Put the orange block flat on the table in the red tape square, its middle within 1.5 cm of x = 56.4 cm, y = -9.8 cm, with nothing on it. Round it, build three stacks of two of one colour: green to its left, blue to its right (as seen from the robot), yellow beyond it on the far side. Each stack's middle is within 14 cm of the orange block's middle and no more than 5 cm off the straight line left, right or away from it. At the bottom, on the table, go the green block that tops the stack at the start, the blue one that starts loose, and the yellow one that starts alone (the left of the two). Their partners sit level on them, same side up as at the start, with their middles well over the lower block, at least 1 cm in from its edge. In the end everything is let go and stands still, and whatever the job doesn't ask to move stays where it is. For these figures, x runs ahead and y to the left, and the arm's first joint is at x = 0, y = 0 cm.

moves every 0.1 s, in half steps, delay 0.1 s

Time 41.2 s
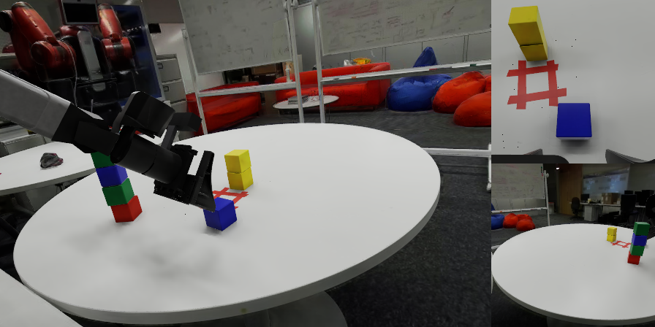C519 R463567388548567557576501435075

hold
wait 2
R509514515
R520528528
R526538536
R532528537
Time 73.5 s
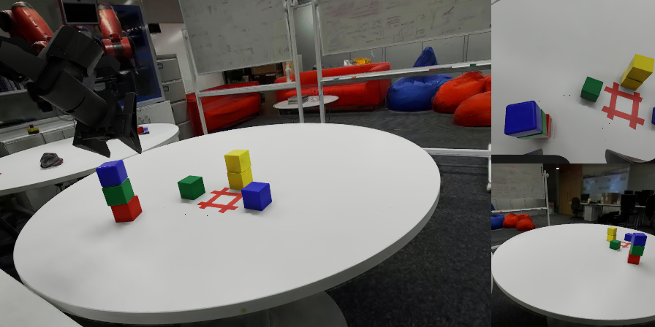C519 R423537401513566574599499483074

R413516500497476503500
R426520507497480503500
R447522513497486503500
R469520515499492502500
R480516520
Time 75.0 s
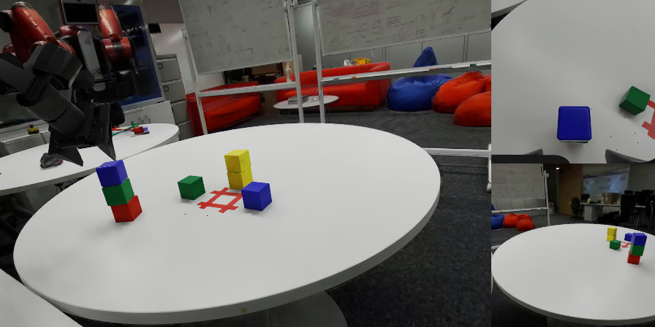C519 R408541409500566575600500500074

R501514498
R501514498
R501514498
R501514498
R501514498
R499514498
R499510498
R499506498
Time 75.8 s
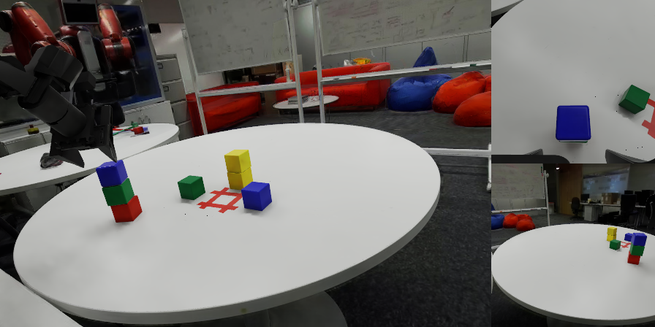C519 R408542409500567574600500499074

hold
hold
R499514512500498500500
R499528527
R501540537
R500540539
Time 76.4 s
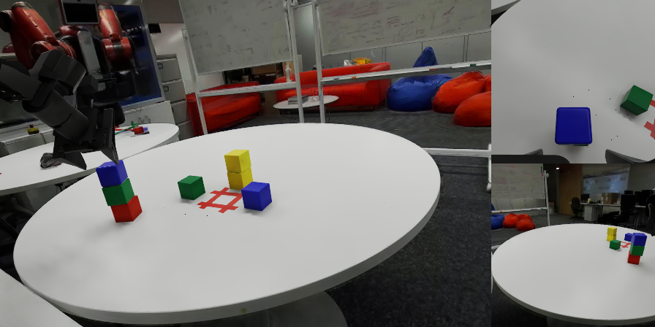C519 R407546412499568574600501500074

R503530536
R504518532
R505512528
R505510522
R504510518
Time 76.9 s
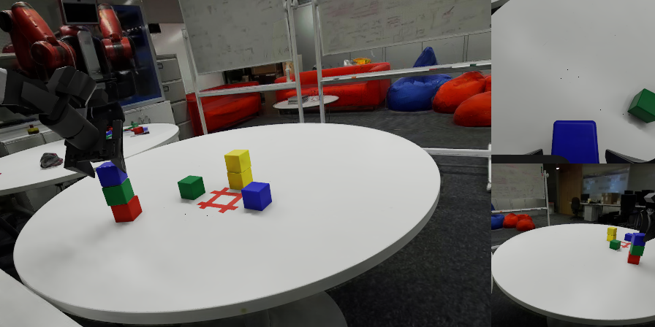C519 R407552417499568574600501500074

R502512515
R502512515
R500512515
R499510512
R500504508
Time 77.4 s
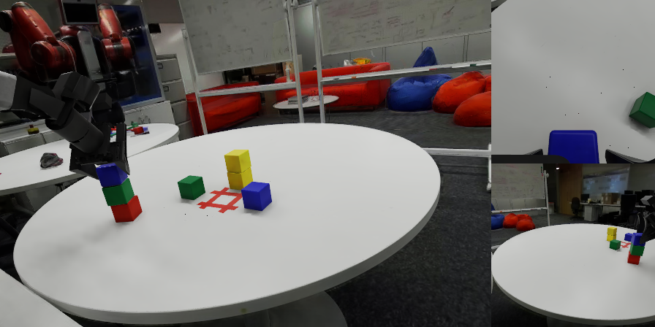C519 R408554420500567574600500500074

R501500504
hold
hold
hold
R500500500500498500460
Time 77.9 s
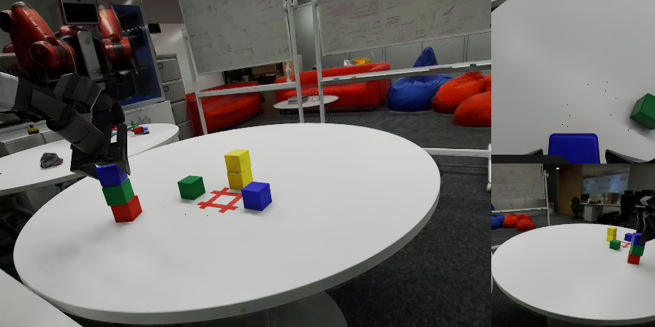C519 R408554420500567574600500500074

R500500500500498500460
R500500500500498500460
R500500500500498500460
R500500500500498500460
R500500500500498500460
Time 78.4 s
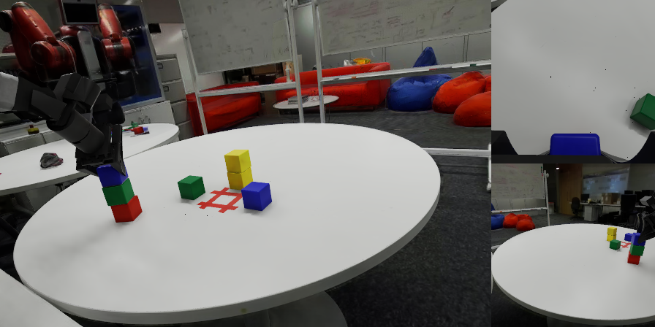C519 R408554420500567574600500500047

R515472498500502500490
R531442494500506500490
R552430491500510500490
R573426488502516499490
R575440482502516501490
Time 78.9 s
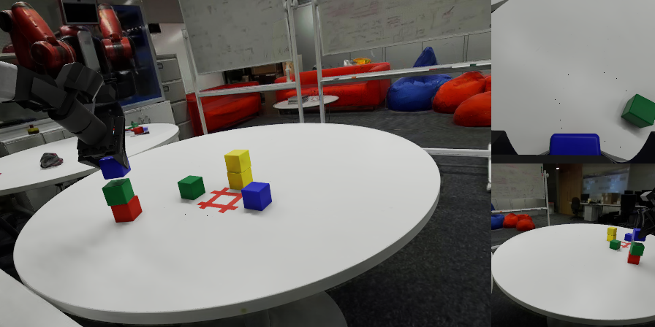C519 R415546420505566575600500494047

R574468476498516501490
R575484474497516503490
R579488475497516503490
R554486483499508502490
R557486488502508499490
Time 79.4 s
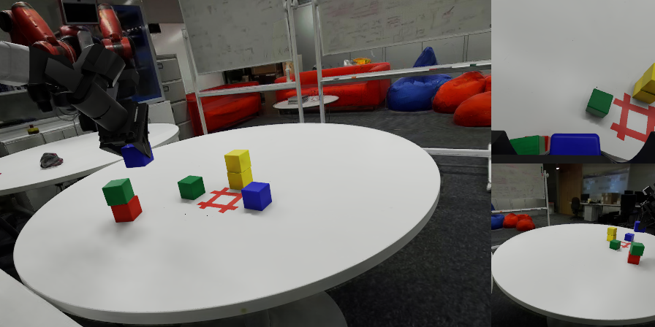C519 R431544415514568572598501479047

R561488489502510499490
R577492489502514499490
R562488491505512497490
R565490490505512497490
R570490492505514495490
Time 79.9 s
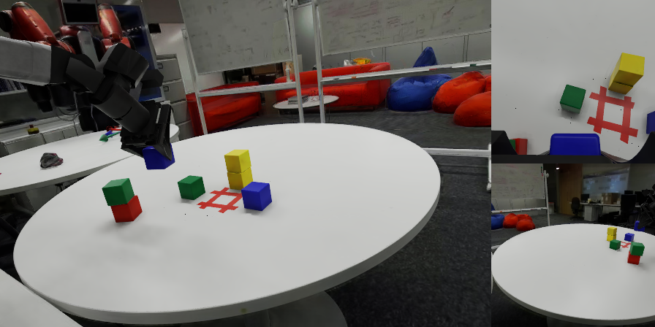C519 R441546412520569569596502471047

R586494494505518495490
R571490496506514493490
R574490495506516493490
R580488496506518493490
R596492496508522492490
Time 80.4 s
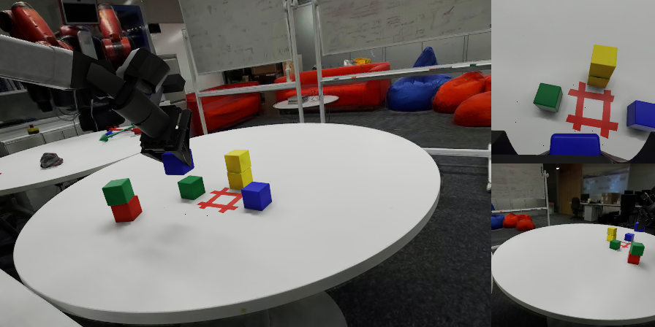C519 R454550410525570566592503462047

R578488496506518491490
R577494491506518493490
R580494496506518493490
R589496499506518491490
R577494497506516491490
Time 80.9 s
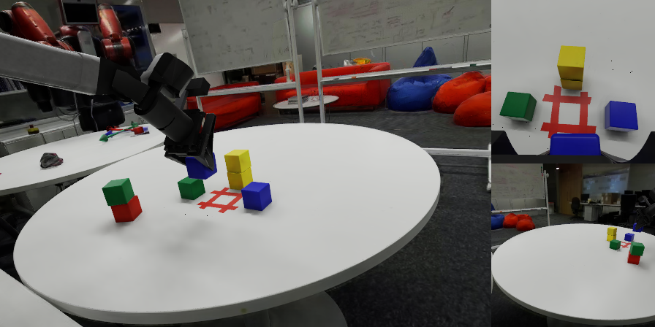C519 R468555409533570563588502452047

R567494495506514493490
R558488499506510493490
R557486505506508491490
R551484503506506491490
R545486501506506493490
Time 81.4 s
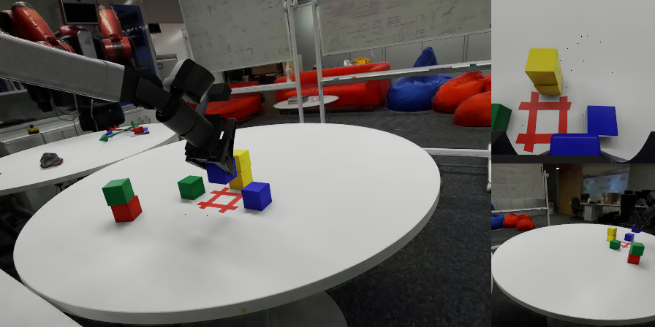C519 R476558407537570562585502447047

R539484500504504493490
R537482501504504493490
R534482503504504493490
R535484501503504495490
R533486500503504495490
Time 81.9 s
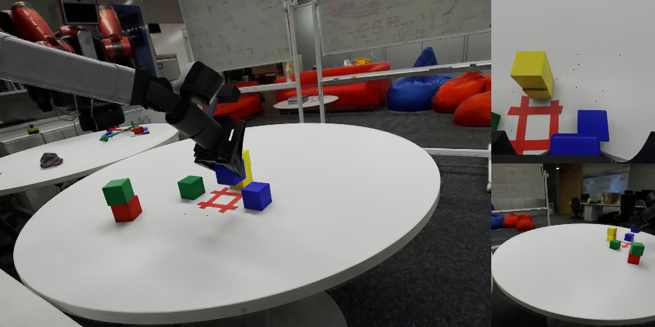C519 R481560408538569561584502445047

R527484499503504495490
R519484497503502495490
R516482500503502495490
R516480500503502495490
R516480500503502495490
R516480500503502495490
R516480500503502495490
R516480500503502495490
R514482502
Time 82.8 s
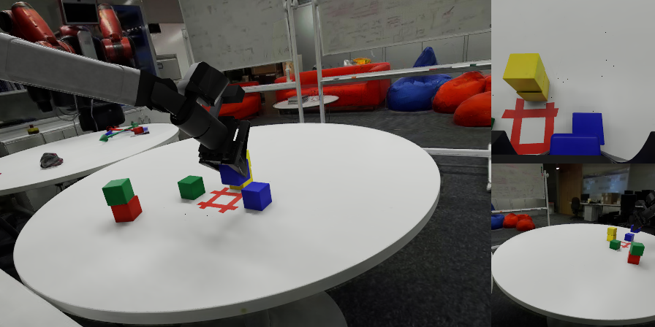C519 R483560407540569561583501445047

R510488501
R504494501
hold
hold
R519504513
R533510525
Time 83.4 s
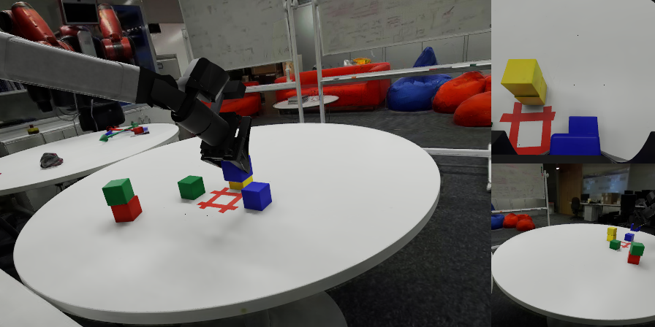C519 R485558408541567562583500444047

R540514529
R520518518
R504526507497500505490
R495530503496500507490
R497530503497500505490
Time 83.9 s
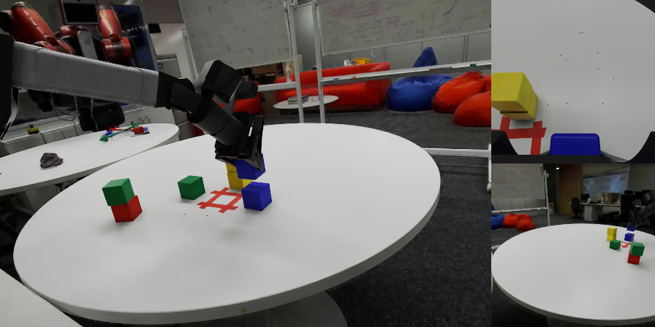C519 R491561412542566562583500444047

R498528506
R500524506
R502518509
R504514509
R504512509
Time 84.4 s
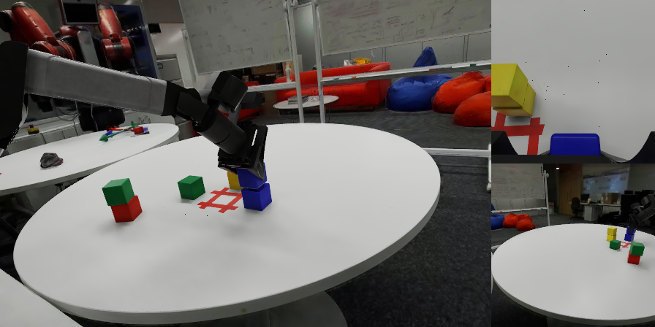C519 R491566412541568561583501444047

R504506509
R502502509
R502500509
R500500508
R500500508
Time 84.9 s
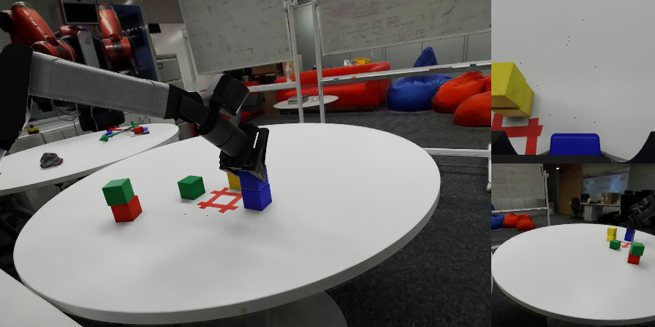C519 R492567412541568561583500444047

R500500506
R500500506
R498500506
R498500508
R498500508
R498500506
R498500506
R498500506
R498500508
R498500508
R498500506
R501500504
hold
hold
R499500504
R499500504
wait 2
R499500502500500500528
R499502502500500500528
R499502502500500500527
R500502500500500500508
R498504499
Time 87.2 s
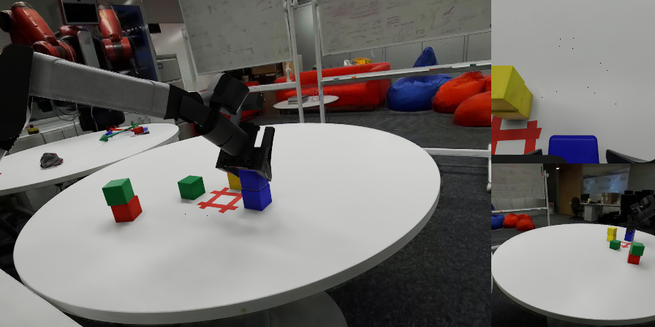C519 R493566413542567562583500444075

R496506499
R494506498
R494506498
R495508497
R492470492
R488434484
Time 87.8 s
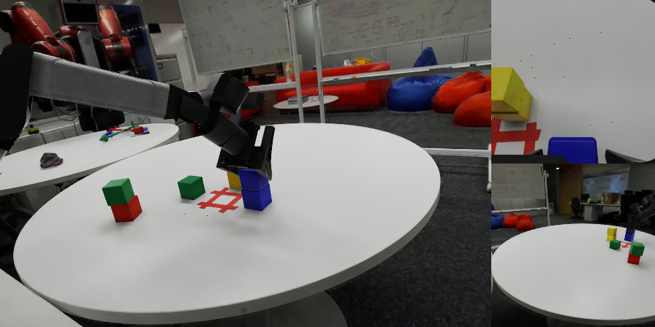C519 R493566413542566562583500444074

R472394474499496504500
R452368463499490504500
R416366449499484504500
R391368443499476502500
R379404448498474501500
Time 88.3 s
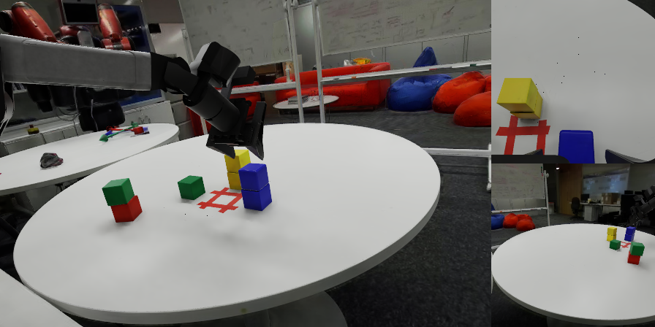C519 R487546408541565564585499447074

R375448457497474505500
R379486466494474509500
R408510474493480511500
R406508480494478509500
R399500482497478505500
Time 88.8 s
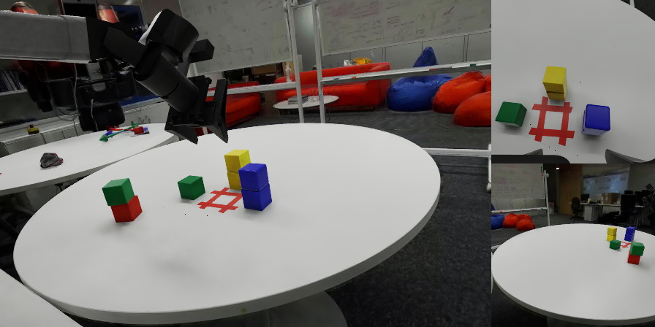C519 R472539402534566567589500455074

R383492480497476503500
R407484486500478500500
R410484487502478501500
R407496486500478500500
R389508481499476504500
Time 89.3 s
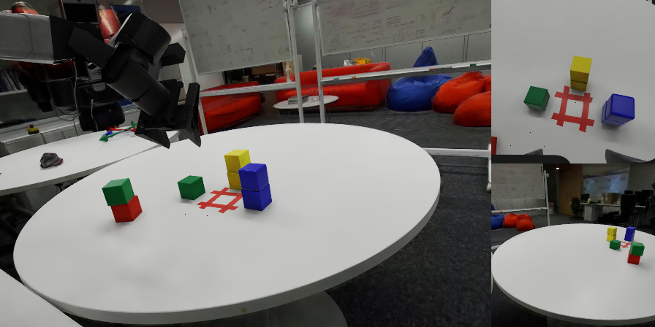C519 R458538399527567570593500464074

R408504488499478502500
R411500491502478501500
R409504491501480498500
R394512487500478500500
R413506492500480500500
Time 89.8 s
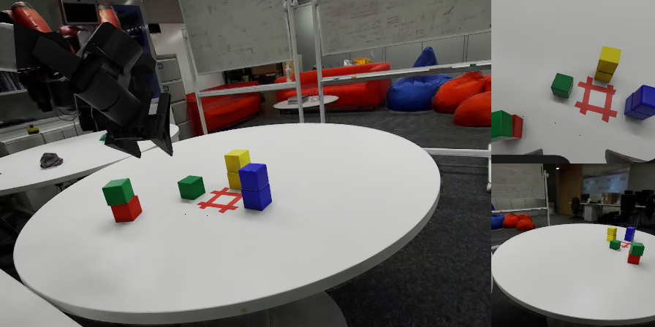C519 R440540397518568571597502475074

R419506495502480499500
R418512499502480499500
R400524496500480500500
R416516499500482500500
R426520507500484500500
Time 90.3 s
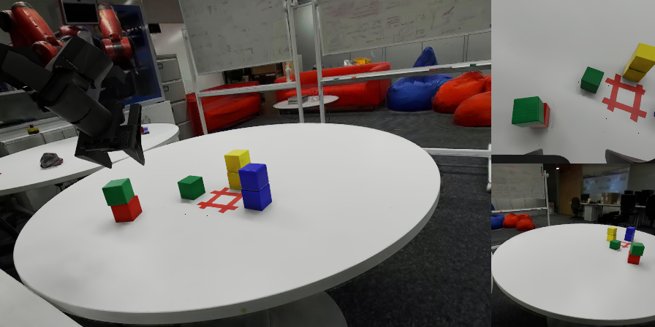C519 R424543398509567573599501487074

R432526515501486498500
R427538518500488500500
R437532512499490502500
R457526514500494500500
R473520516
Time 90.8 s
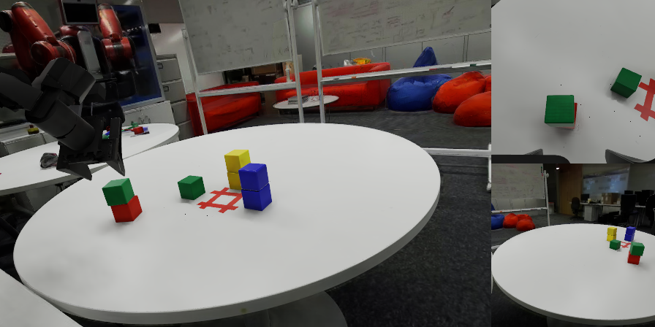C519 R412548403501568574600502496074

R477524517502498499500
R476530514
R479534509498498501500
R482534504
R483532502
